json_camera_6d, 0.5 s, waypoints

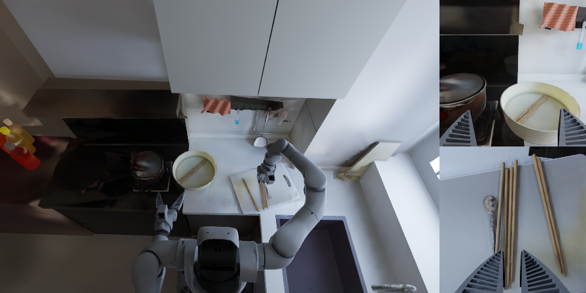R 269 223 1466, -4 57 82, -99 7 -9, 24. L -263 257 1243, 2 -59 81, 100 1 -2, 119. Camera 1412, 2 -57 -82
{"right": {"position": [0.269, 0.223, 1.466], "rotation": [0.111, 0.819, -0.562, -0.993, 0.071, -0.093], "gripper": 0.024}, "left": {"position": [-0.263, 0.257, 1.243], "rotation": [-0.003, -0.806, -0.591, 1.000, 0.007, -0.015], "gripper": 0.119}}

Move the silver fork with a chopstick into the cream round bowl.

{"right": {"position": [0.299, 0.239, 1.483], "rotation": [0.112, 0.818, -0.564, -0.993, 0.080, -0.081], "gripper": 0.026}, "left": {"position": [-0.263, 0.257, 1.243], "rotation": [-0.003, -0.806, -0.591, 1.000, 0.007, -0.015], "gripper": 0.119}}
